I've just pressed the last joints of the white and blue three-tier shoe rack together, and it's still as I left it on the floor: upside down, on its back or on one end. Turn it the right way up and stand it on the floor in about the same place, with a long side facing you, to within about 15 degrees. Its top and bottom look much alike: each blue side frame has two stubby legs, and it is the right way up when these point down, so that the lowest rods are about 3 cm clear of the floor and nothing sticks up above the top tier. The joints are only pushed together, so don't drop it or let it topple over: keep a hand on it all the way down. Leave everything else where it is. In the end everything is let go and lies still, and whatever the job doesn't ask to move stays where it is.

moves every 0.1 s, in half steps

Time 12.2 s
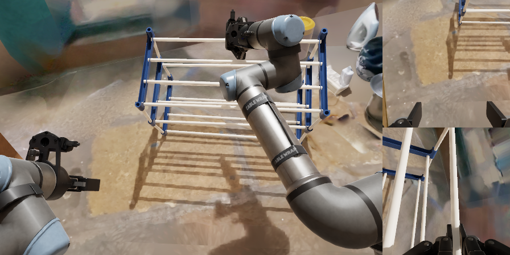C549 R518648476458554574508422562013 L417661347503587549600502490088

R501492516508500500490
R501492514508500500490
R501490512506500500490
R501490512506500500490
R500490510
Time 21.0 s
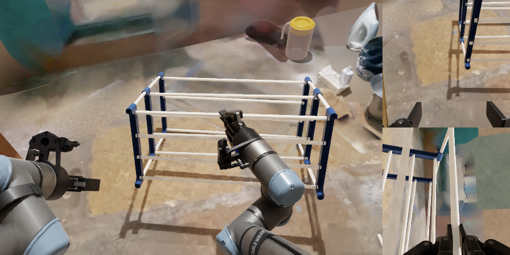C549 R508664404459513590502401515013 L417661347503587549600502490088

R496528460502502500490
R496528458
R496530458502500500490
R496530458
R498526466
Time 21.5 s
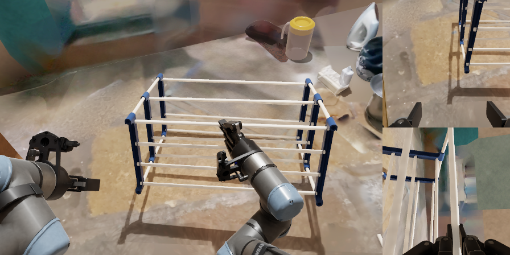C549 R508667399460512591502401514013 L417661347503587549600502490088

R498526466502500498490
R498528466
R498530464
R498532462502500498490
R498534462
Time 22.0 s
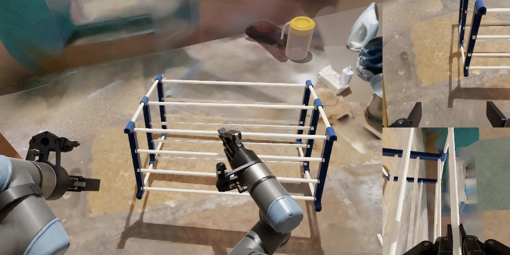C549 R507671393459511591501401513013 L417661347503587549600502490088

R498534462502500500490
R498534462
R498530468
R497532470502500500490
R497532470
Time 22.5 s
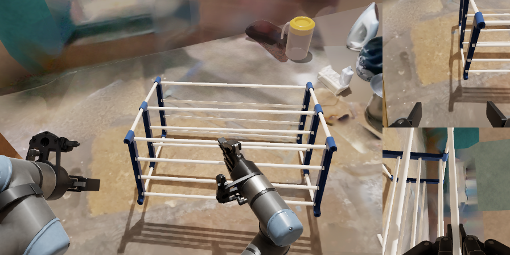C549 R506675388459510591502401512013 L417661347503587549600502490088

R496536468
R496538466502500498490
R496540464
R496540464
R496542464
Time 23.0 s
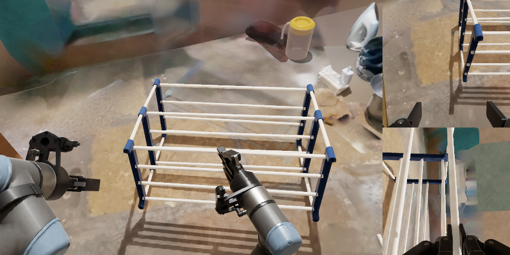C549 R506680383459509591502401510013 L417661347503587549600502490088

R499534472
R499536472502502498490
R499536472
R499538472
R499540472
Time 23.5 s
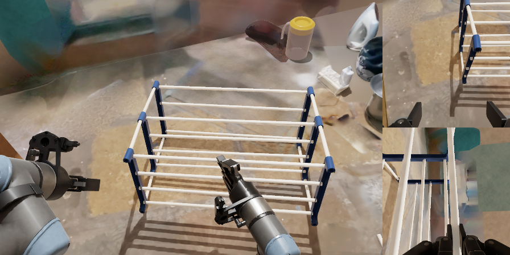C549 R505685379460508591502400509013 L417661347503587549600502490088

R499540472
R499538474
R499536476502500498490
R499532478
R499530480
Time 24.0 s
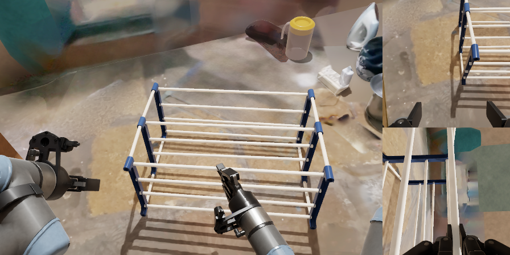C549 R504689375460507591501400508013 L417661347503587549600502490088

R499526484
R501524486
R501522488
R501520488
R501520488
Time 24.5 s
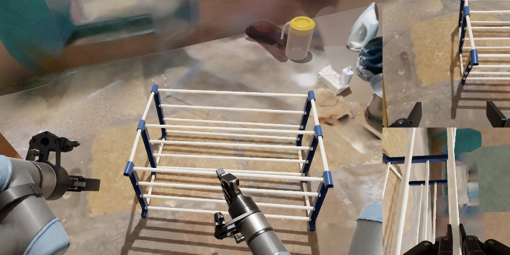C549 R504692373460507591501400508013 L417661347503587549600502490088

R502518490
R502518490
R502516492
R502514492
R502514494
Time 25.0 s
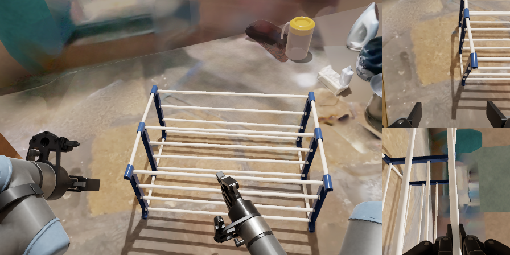C549 R504694372460507591501400508013 L417661347503587549600502490088

R502512494
R502512494
R502512494
R502512494
R502514496
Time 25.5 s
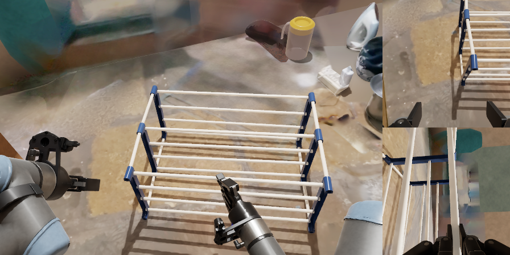C549 R504695371460506591501400508013 L417661347503587549600502490088

R500514496500500498490
R500514496
R500514496
R502514494
R502514494
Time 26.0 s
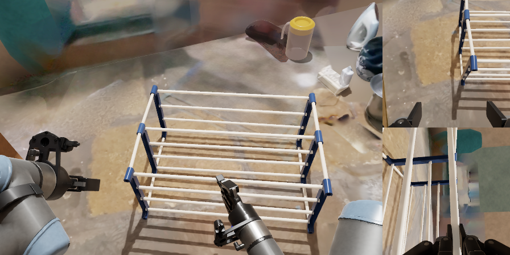C549 R504696370460506591502400507013 L417661347503587549600502490088

R502512496
R502510498
R502508498
R502508500
R502508500
R502508500
R502508500
R502508500
R502508500
R502506500
R502506500
R502506500
R502506500
R502506500
R502506500500500498538
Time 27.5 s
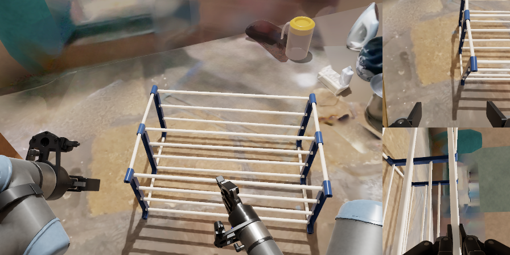C549 R504696370460506591502400507013 L417661347503587549600502490088

R502506500500500498538
R502506500500500498538
R502506500500500498538
R502506500500500498530
R502506500500500498513
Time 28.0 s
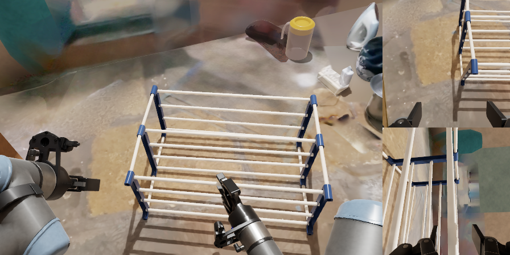C549 R504697370460506591501400507051 L417661347503587549600502490088

R502504500
hold
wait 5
R504494490
R507488480
R513484471
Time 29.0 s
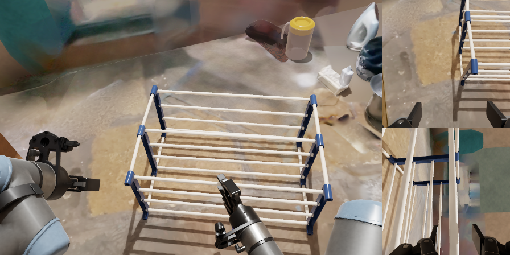C549 R505697369460506591500400507050 L417661347503587549600502490088

R514480463498502500500
R516480461
R518478459
R516480463
R513474471496502500500
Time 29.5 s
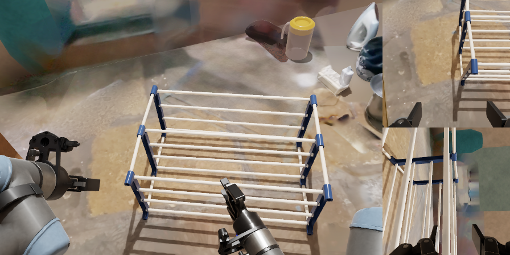C549 R507694363460507592500400508050 L417661347503587549600502490088

R509468480494502500500
R507460486492502500500
R505456490490504500500
R506452492488504501500
R504452492488504501500
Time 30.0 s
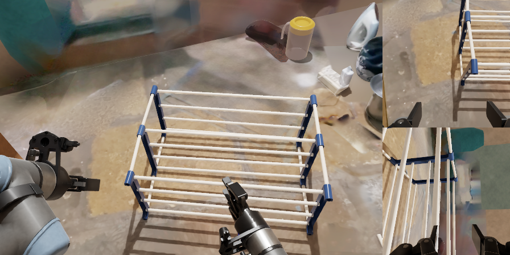C549 R508689361462511592500401512050 L417661347503587549600502490088

R504458494490504500500
R500456498492504500500
R500456500494502500500
R498452502
R498450504
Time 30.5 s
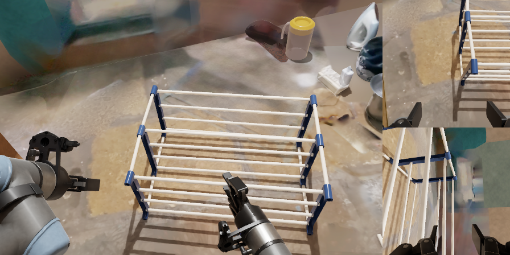C549 R508682361463515592500401517050 L417661347503587549600502490088

R496448506496502500500
R496448506
R496454506
R498466504
R500476504
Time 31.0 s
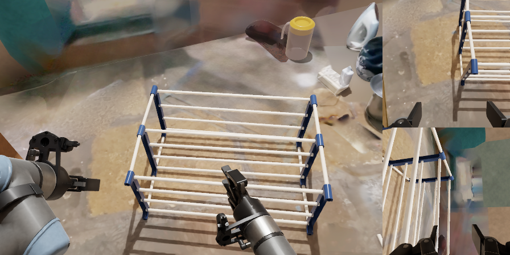C549 R508676361464517592500402518050 L417661347503587549600502490088

R500486502
R500492502
R500494500
hold
hold
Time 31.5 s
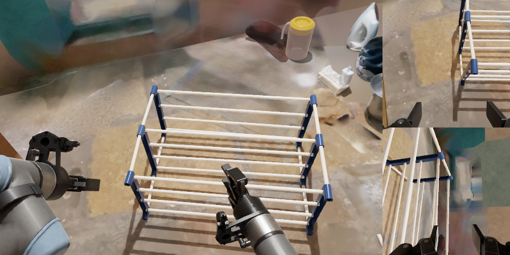C549 R508675362464517592500402518050 L417661347503587549600502490088

hold
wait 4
R496500506
R485500525496502498500
R471498556492504496500
R455498594486506495500
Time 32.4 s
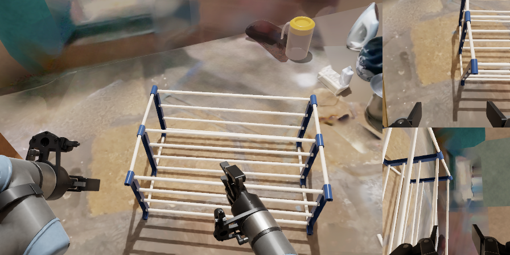C549 R506674364465518592500402519050 L417661347503587549600502490088

R447498635480508493500
R445502677474510491500
R457510714470512491500
R476518747464514494500
R490518699472512495500
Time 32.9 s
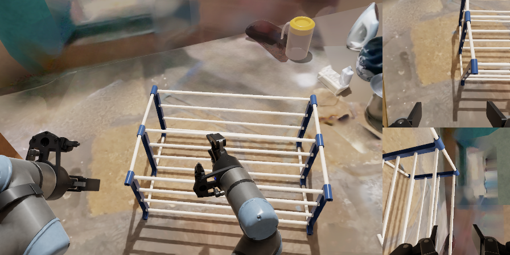C549 R498674390470531590498405532050 L417661347503587549600502490088

R515526714468514498500
R539534722466514500500
R566540741462516502500
R562536691468514502500
R581540688468514506500
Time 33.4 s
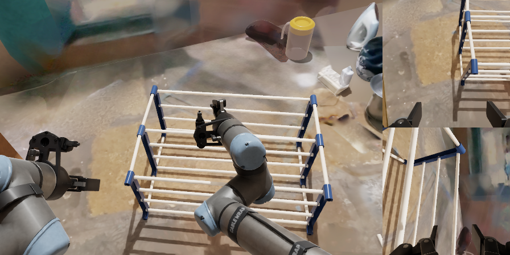C549 R503678423477547585501412548050 L417661347503587549600502490088

R595542676468514506500
R604542667470516507500
R603540647472514507500
R586532612478512507500
R560524573484508505500
